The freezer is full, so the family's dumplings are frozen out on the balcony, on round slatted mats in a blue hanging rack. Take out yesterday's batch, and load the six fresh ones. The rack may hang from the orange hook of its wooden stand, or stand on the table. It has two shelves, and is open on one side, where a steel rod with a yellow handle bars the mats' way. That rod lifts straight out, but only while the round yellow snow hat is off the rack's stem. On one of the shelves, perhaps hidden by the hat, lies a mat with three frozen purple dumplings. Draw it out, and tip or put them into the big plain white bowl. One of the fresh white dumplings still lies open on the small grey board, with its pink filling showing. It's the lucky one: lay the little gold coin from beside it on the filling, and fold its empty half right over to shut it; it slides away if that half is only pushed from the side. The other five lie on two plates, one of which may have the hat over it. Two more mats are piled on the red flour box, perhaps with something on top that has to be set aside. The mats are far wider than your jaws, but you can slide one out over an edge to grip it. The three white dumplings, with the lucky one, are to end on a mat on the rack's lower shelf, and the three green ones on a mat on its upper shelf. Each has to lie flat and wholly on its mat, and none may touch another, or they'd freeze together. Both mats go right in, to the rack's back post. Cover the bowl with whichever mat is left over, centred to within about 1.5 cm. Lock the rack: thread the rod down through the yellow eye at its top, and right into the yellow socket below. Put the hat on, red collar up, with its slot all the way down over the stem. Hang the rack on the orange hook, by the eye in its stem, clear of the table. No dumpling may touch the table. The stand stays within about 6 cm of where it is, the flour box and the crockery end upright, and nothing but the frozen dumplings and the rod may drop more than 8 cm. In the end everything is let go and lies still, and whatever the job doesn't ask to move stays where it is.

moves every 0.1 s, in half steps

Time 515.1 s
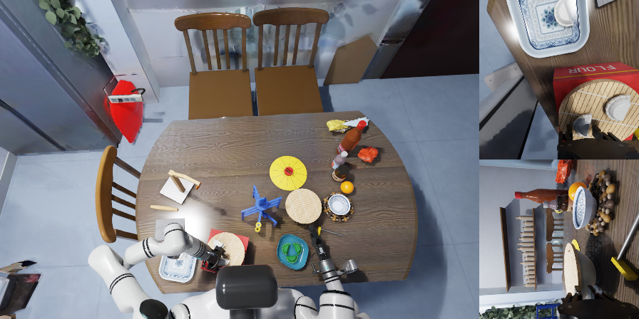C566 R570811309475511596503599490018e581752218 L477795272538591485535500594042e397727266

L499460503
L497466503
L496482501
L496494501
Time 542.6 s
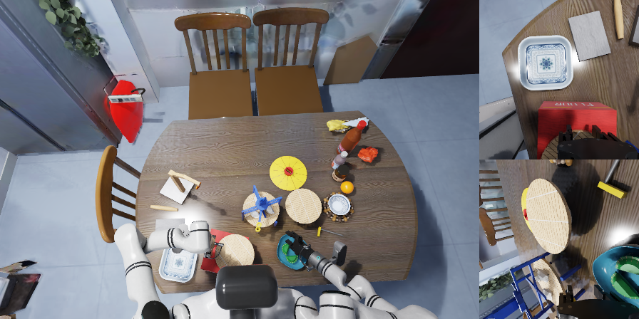C566 R544807298445555563504577436042e612721221 L466797285500600501523499597041e415724281

R520500489483494493500 L461470510
R515502482476496497500 L445474512
R520502483475496495500 L431474514500500500500
R518502486477498493500 L428484513
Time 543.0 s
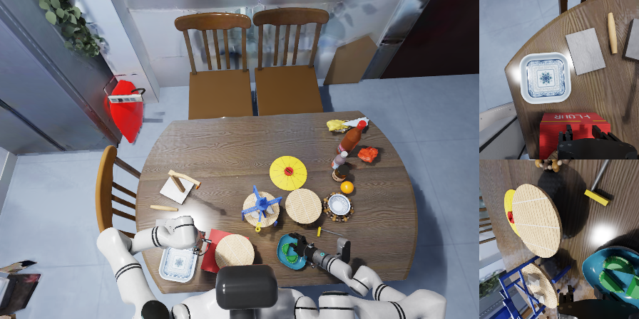C566 R548808295445567550508564423042e617711232 L454790288501600501525499597041e404718277

R515504482477498493500 L427492513498500501500
R513504481477498495500 L427496513
R510502491488498495500 L454498508
R508502491487500494500 L454498507
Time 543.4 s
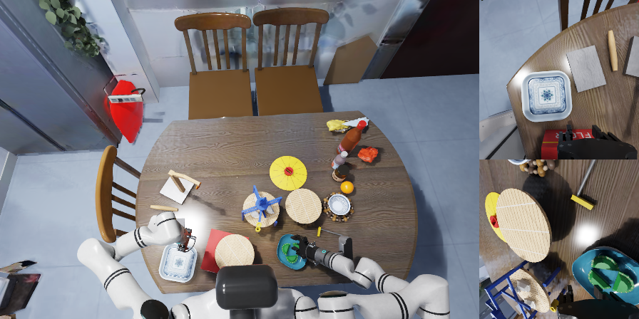C566 R550809292447575540510552415042e617703241 L442789291500600500526500596041e395715270

R508506480479502494500 L442496510500502500500
R510504480477500493500 L425496514
R508500491487498494500 L454498508
R506500494488498495500 L458498507500498500500
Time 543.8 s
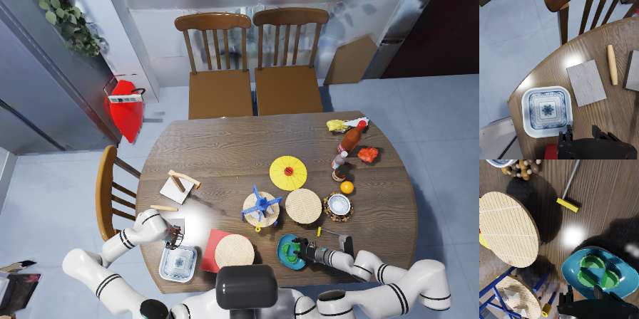C566 R551810288451582529511539409042e616698249 L431789293500600500528500596041e388712263

R508506480479502494500 L457496510
R508500491483500493500 L450496508
R503498495488498495500 L468498504
R504502486489504491500 L474500504500500500500
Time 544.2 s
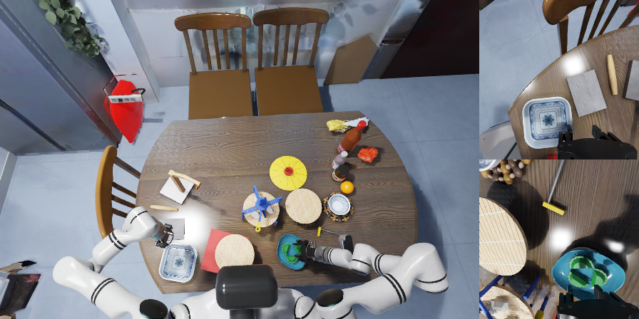C566 R552810286454586521511529405042e614693258 L424788294500600501528500596041e385709259

R504504486492502494500 L486500502
R503502495 L496500501
hold
hold
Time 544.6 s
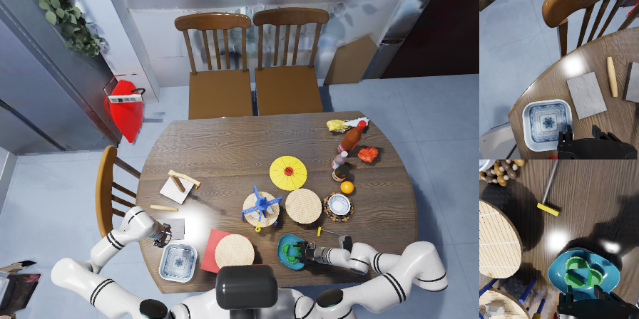C566 R552811284456588518511525404042e613692259 L422788295499600501528500596041e385709258

hold
R505502490489500497500
R509504482478500497500
R504502486479502500500
R505502488477504501500 L496500501
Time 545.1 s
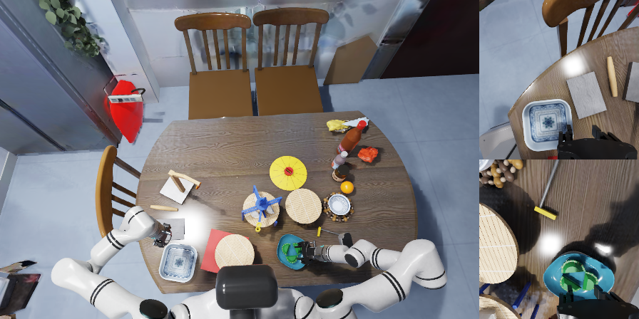C566 R554811282460591510514517402042e613692260 L422788295500600501528499596041e385709258

R501502479473508502500e510524478 L490500501499500498500
R501502479477504501500e506524486 L488500502
R504504480485500499500 L488498502
R500504487489502499500 L494498500
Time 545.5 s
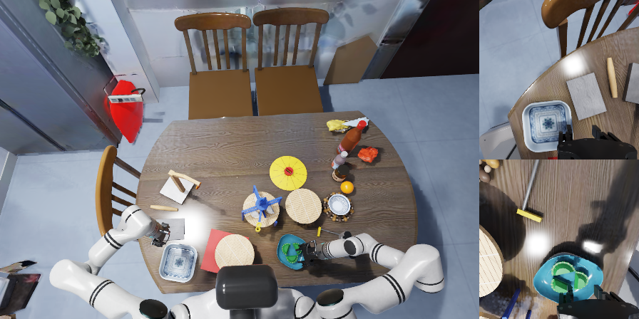C566 R555812279460592498511503401042e614696258 L420788295501600500528499596041e384709257

R501502489491502497500 L496500499
R500500494493500498500
Re503512491
Re505512488
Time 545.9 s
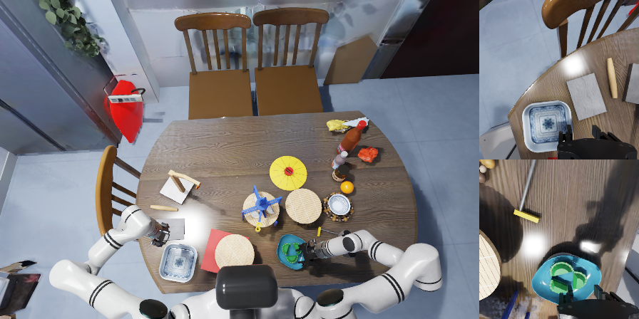C566 R555812279461592495511500401042e613697258 L420788295501600500528499596041e384709257

R501504491
R501502496
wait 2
R489520497
R480536498
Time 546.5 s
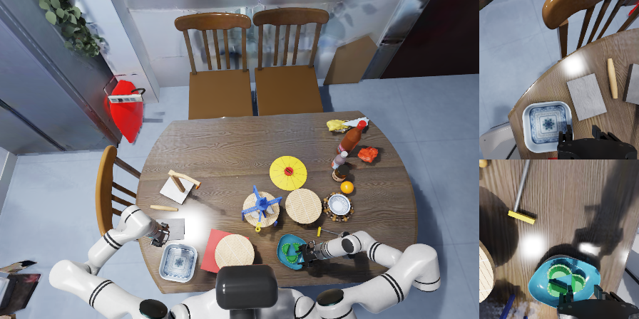C566 R554815278461592495510499401042e613700258 L420788295501600500528500596041e384709257

R472544499503500503500
R470546499e494560496
R477536495e496552489
R486524494
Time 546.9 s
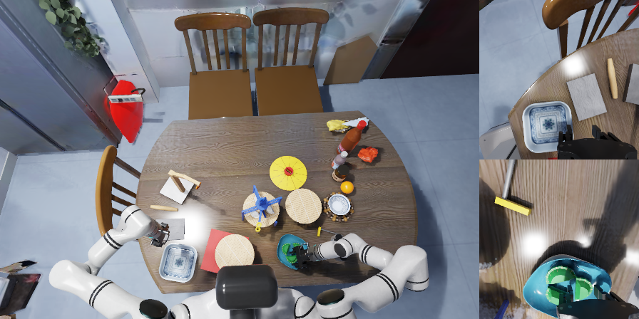C566 R550822278460592496510501401042e612708259 L420788295501600500528499596041e384709257

R495512497498500501476
R497504499498500501476
R498500501500500500485
R498500501500500500490
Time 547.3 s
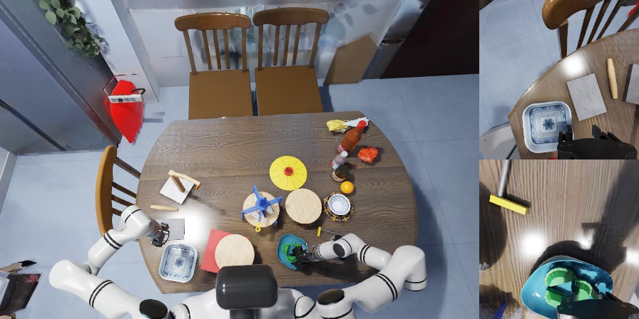C566 R549823277460592496510500401030e612710259 L420788295501600500528499596041e384709257

R498500501500500500490
R498500501500500500490
R500486500
R500474500
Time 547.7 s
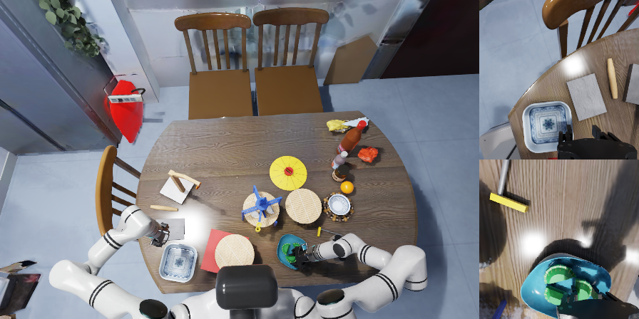C566 R549822277460591496510500401030e612709259 L420788295501600500528499596041e384709257

R503458503
R503450503e510466486
R503458503e510474486
R505472496
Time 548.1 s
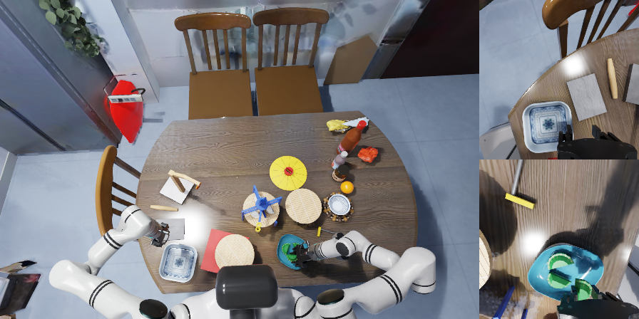C566 R549813278460591496510500401030e614703257 L420788295501600500528499596041e384709257

R504486499
R503496501
hold
hold
R484488503500494500490
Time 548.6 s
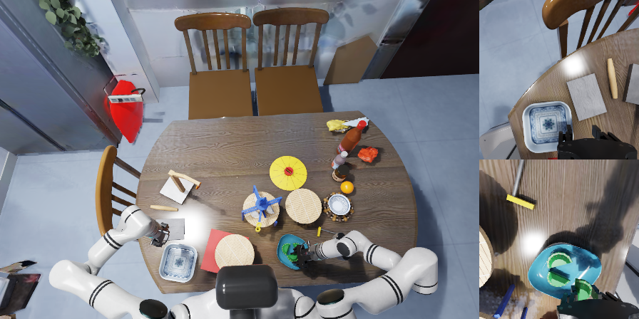C566 R549812277460592495511500401030e614702258 L420788295501600500528499596041e384709257

R468476504500490500490
R442460508503482501490
R425450509502478499490
R412444514503474501490
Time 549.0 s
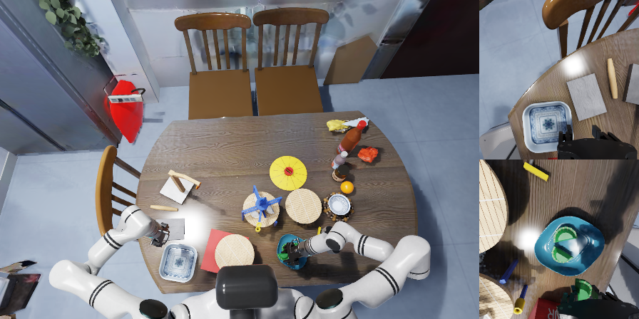C566 R537804279461592491522500402030e609700267 L420788295501600500528499596041e384709257

R409446513503472501490
R416460508500474500490
R424472506500476500490
R432478505500480500490e449518550
